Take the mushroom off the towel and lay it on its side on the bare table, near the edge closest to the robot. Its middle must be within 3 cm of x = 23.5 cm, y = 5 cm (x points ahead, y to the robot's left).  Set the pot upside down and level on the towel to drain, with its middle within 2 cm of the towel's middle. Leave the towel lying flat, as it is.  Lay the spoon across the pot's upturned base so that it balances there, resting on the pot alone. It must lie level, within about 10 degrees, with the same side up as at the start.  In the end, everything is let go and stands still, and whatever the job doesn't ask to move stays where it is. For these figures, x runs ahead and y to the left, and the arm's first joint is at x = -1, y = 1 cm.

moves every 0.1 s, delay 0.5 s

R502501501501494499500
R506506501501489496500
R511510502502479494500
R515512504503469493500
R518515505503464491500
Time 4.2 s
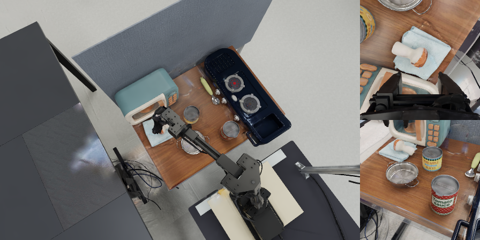C576 R481695295480598505444493418048

R522516507503461490500
R523517507502460490500
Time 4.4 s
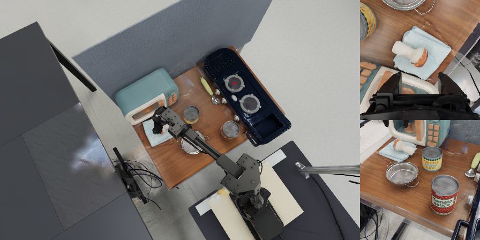C576 R481695295480598505449494414048

R524519507501459489500
R522518506500462490500
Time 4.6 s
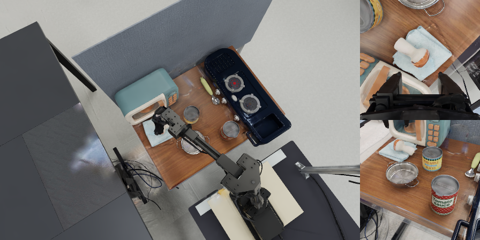C576 R482695295480598505467498406048

R521516505498467491500
R516513503498477493500
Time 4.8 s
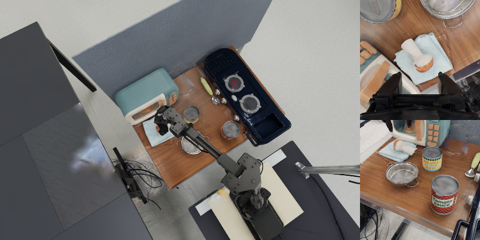C576 R484696296483598505496504400048

R513511503498486494500
R509509501499493496500
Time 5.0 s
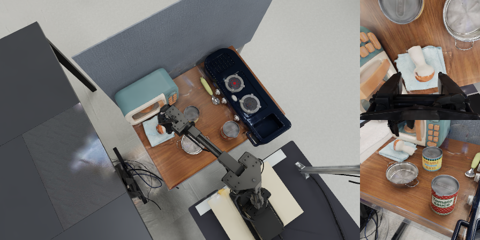C576 R488699298487599504527507404048

R506507499499498497500
R505505499499500497500
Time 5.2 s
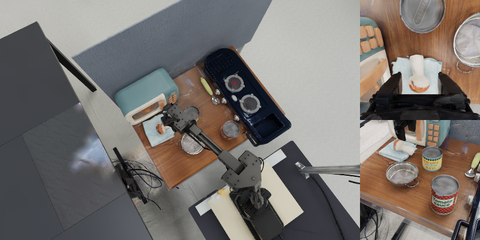C576 R491701299491600503553507416048

R504504500499500497500
R504504500
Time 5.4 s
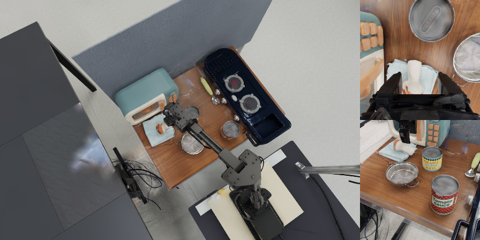C576 R493702300494600502565506424048

R504504500
R504505500
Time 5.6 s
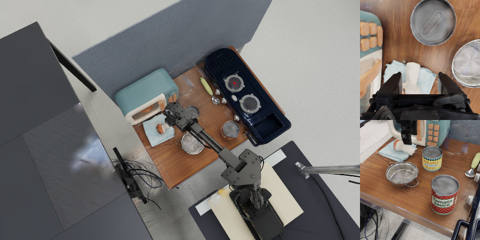C576 R494703300495600502568505427048

R504505500
R504505500
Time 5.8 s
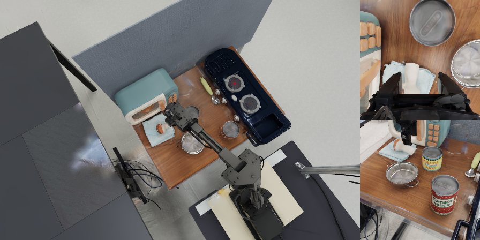C576 R494703300495600501568504427048

R504504500
R504505500
R504505500
R504505500
R499506499501502498500
R494508499502505499500
R485512496503510501500
R478517496505513503500
R479524494505509501500
R483530493504506500500
R491531494501504499500
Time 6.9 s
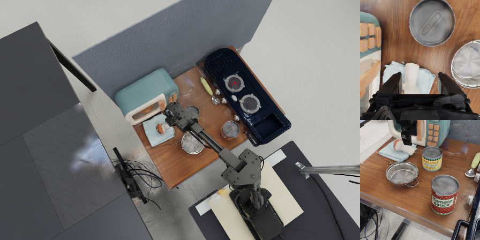C576 R494704300495600502567504426048

R499531495499501497500
R502524497499500497500
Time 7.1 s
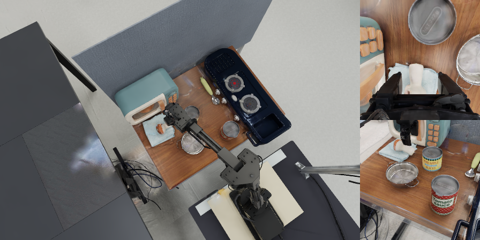C576 R492705301493600505558509419048

R502518497
R502511498499500498494
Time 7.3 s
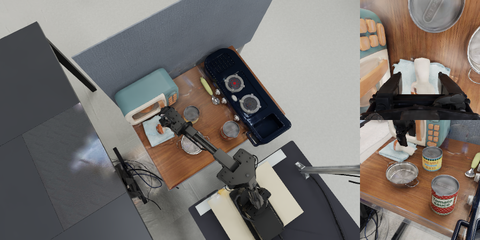C576 R487709301490599510552514416048

R503507498500500498494
R502505498500500498488
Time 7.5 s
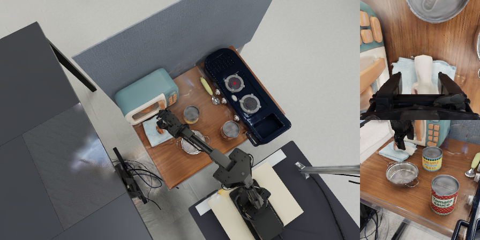C576 R485713300490599511550515415048

R502505498500500498488
R501504498500500498488
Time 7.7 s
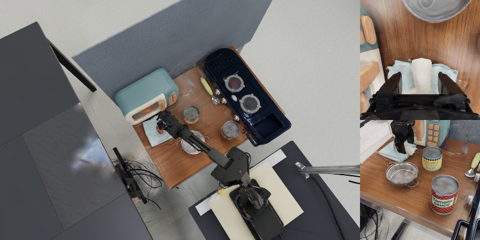C576 R485717300490599511550514415048

R502505498500500498488
R502505498500500498488
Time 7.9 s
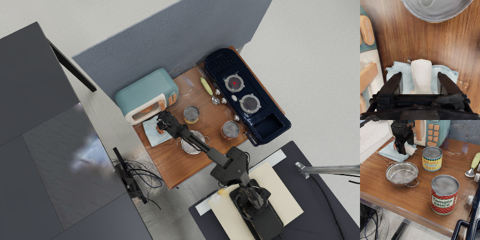C576 R485718300490599511550514415045

R502504498499500498488
R502504497499500498488
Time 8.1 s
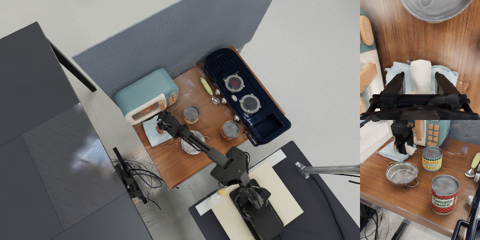C576 R485718300490599511550514415036

R502505498500500498490
R502505498500500498494
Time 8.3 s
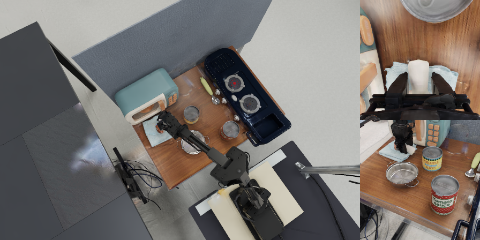C576 R485718300490599511550514415028

R502504498500500498494
R502505498500500498494
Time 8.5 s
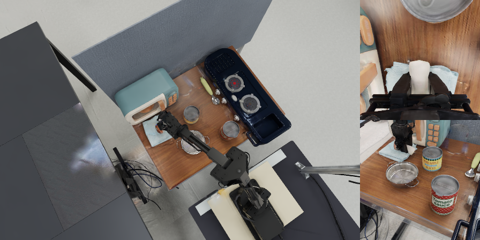C576 R485718300490599511550514415020

R502505498500500498504
R501504498
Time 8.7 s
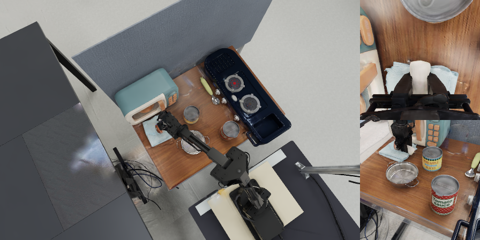C576 R485718300490599511550514415018

R502499498
R503493498
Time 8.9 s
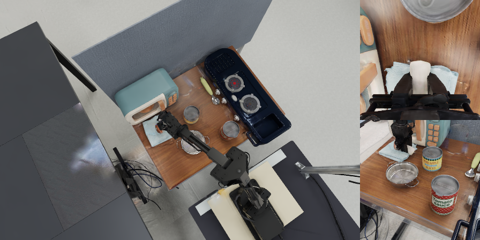C576 R485718300490599511550514415018

R511484492
R518475487499499498500
R532471480500497498500
R542473475500496499500
R550481470500496499500
R552486471502497500500
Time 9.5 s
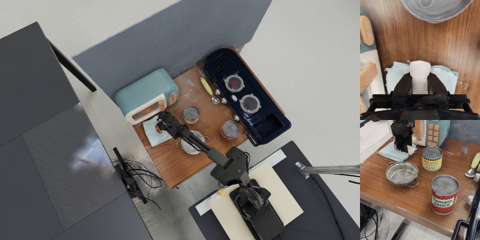C576 R486717299490599511550514415018

R555497469501497500500
R556505469501497500500
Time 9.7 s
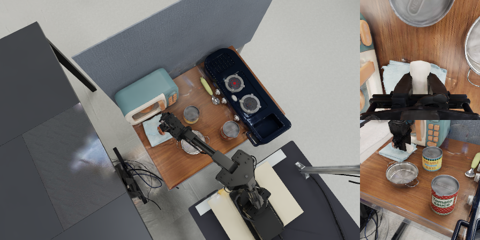C576 R490712296491599510551513415018

R551512472
R546516475500499500500
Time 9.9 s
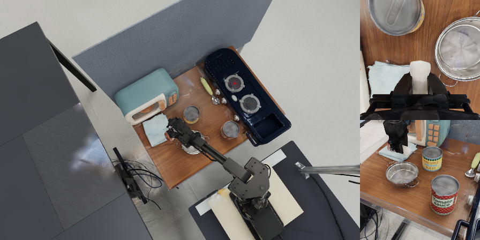C576 R498708289493599508556511418018

R533514482
R523511488
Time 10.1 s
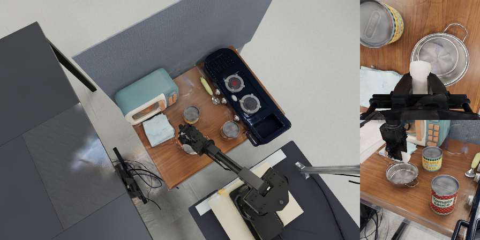C576 R508707283493599509558511419018

R511506495
R506503498
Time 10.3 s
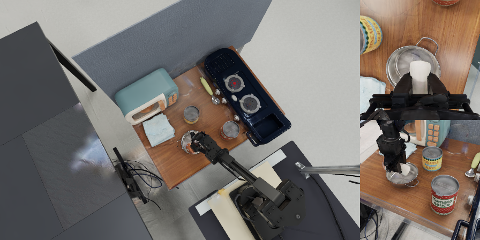C576 R519709277492599509560512421018

R502501499
R502501499
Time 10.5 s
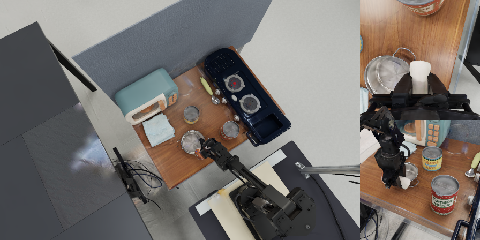C576 R527712273492599509561512422018

R502502499
R502502499
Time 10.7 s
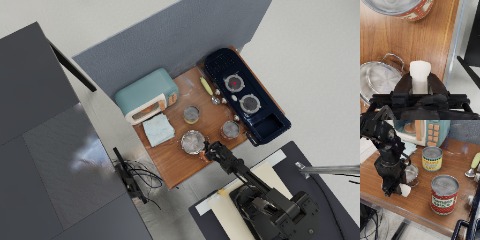C576 R529713271491599509561513422018

R502502499
R502502498
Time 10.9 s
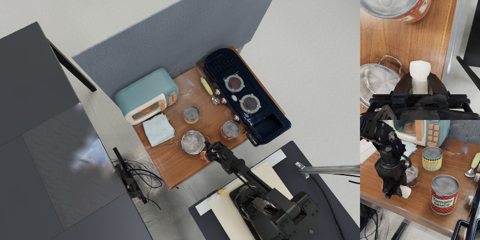C576 R530714271492599509561513422018

R502502498
R502501499
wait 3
R502503499
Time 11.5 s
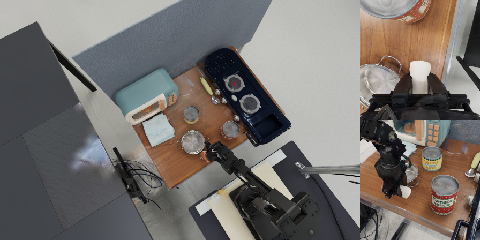C576 R531714271491599509561513421018

R503505499
R504511500
R505515501
R505518499
R504519499
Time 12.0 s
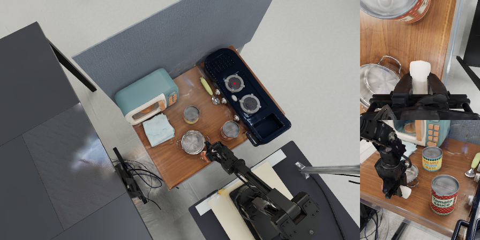C576 R531714271492599509561513421018

R503515498
R502511498
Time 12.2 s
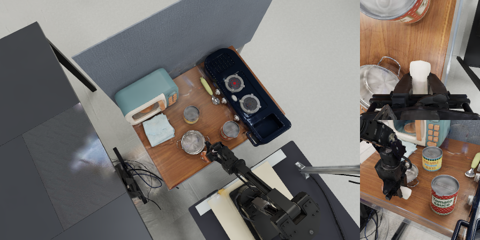C576 R531714271491599511561514422018

R502506498499499499515
R501504498499499499515
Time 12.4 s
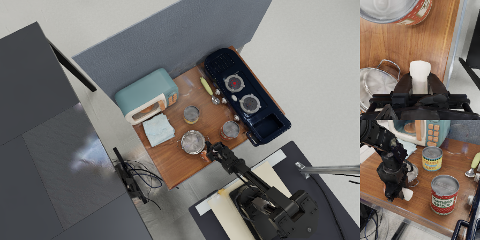C576 R531717272490599512561515422018

R501502499499500499510
R501502499
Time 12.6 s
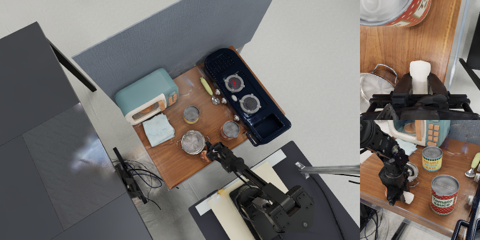C576 R532720272490599511561515422018

R501502498
R501502499
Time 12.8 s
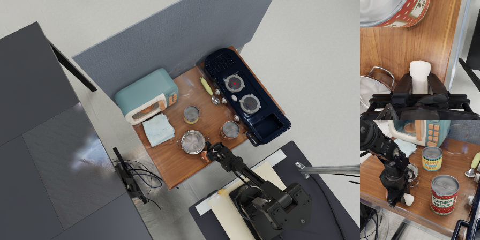C576 R532721272491599511561514422020

R501502499
R501502499
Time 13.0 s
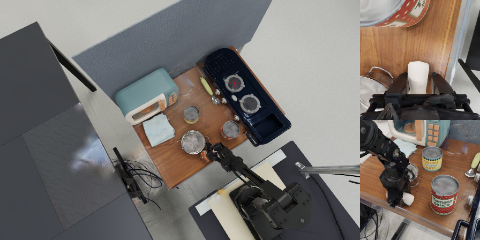C576 R532721272491599511561514422031

R501502499
R501502499
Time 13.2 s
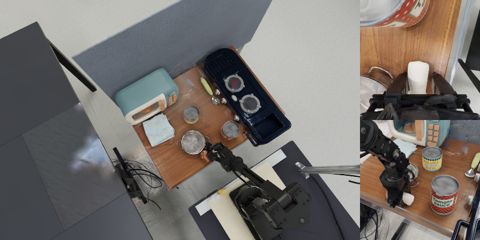C576 R532721272491599511561514422032

R501502499
R501502499
R501502499
R501502499
R501502499
R501502499
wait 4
R500493499
R500486500
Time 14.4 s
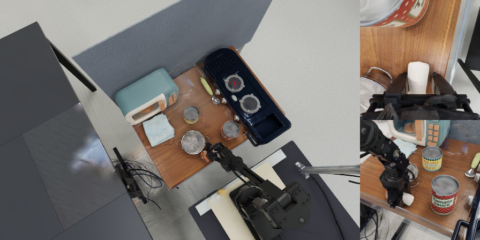C576 R532722272491599510561514422032

R496475502499501498500
R492464505499500496500
R481464510498501490516
R473468512496503484516
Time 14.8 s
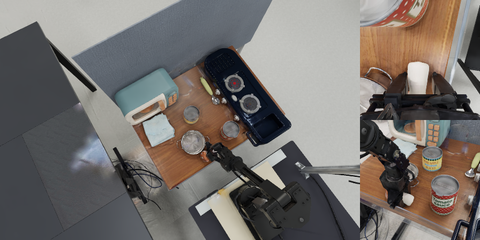C576 R532722272491599510561513422032

R461480511497503478509
R457494508497505473500
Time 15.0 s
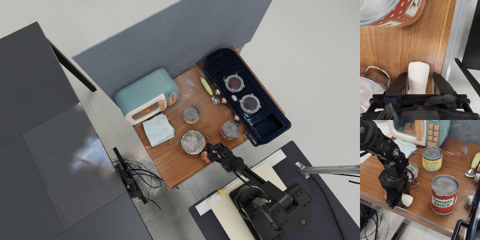C576 R533720270493600507561510422032

R452503505502506471500
R452508503506507472500
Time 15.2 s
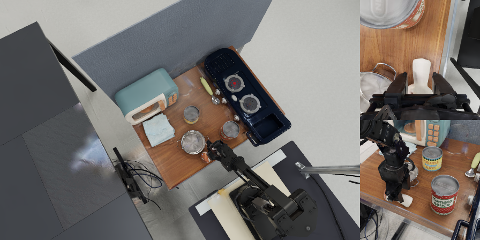C576 R532713272499600505560505420036

R452511500510507472500
R454512500514507473500
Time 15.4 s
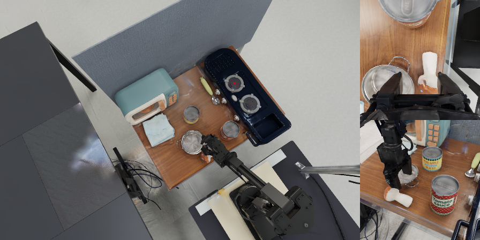C576 R527706275511599502556496417047

R459516497517507476500
R464519495517507479500
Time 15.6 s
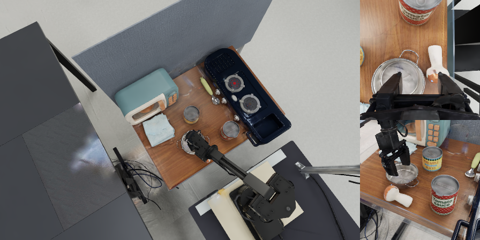C576 R520705277530595500548485414048

R477520495513505483500
R486522496511504488500
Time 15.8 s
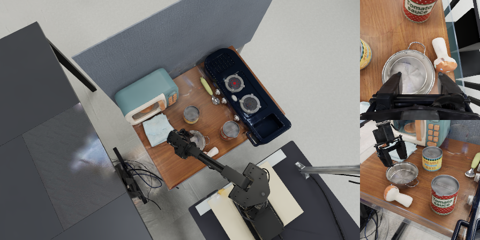C576 R511705279548588501537481409048

R496516497507503493500
R501511499503501497500
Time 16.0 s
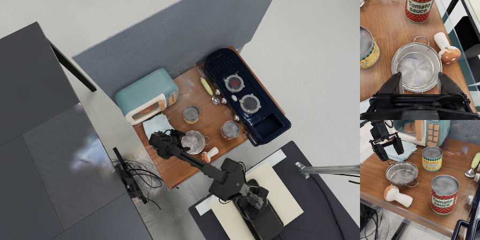C576 R503707279564577506528485405048

R501504499
hold
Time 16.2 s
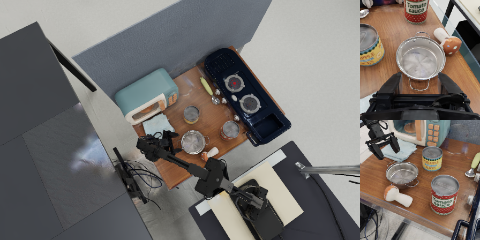C576 R497710279574567511521492403048

hold
hold
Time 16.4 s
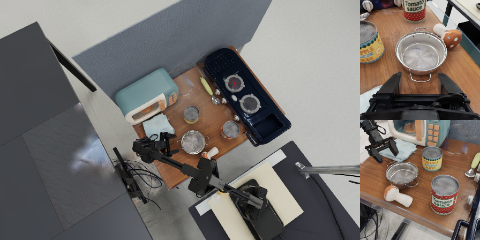C576 R496714279579560512518497402048

hold
hold
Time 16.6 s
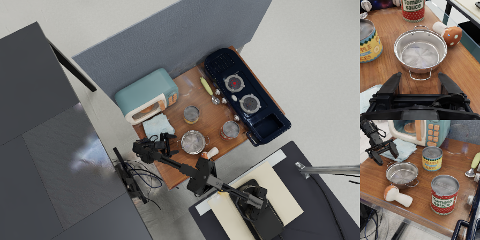C576 R496715278580559512517497401048

R501500500
R503501500
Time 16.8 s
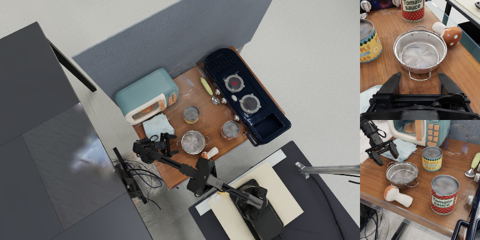C576 R496715278580559512517497401048

R506503502500501500500
R507504503
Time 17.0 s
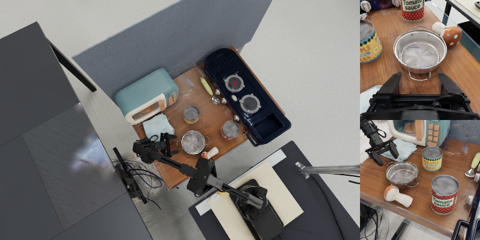C576 R496715278580559512517498401048

R509505503500502501500
R508504502
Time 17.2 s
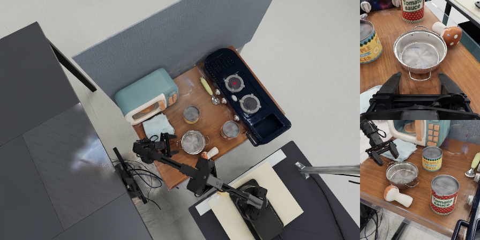C576 R496715278580559512516498401048

R506502502
R504500503
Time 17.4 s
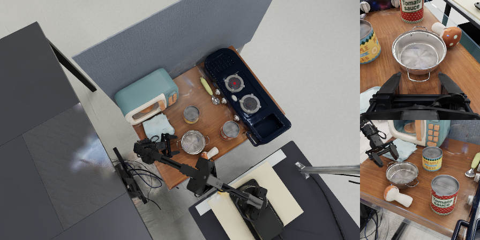C576 R497716278581558512517498401048

R502499502501501501460
R501499502501501501460
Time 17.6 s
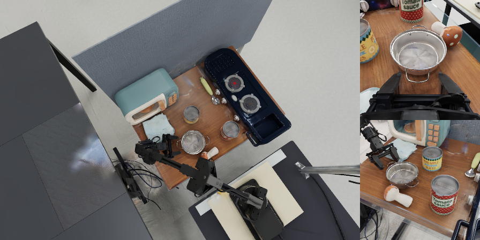C576 R498718278581557513517497401048

R500499502500501501463
R500499501500501501463
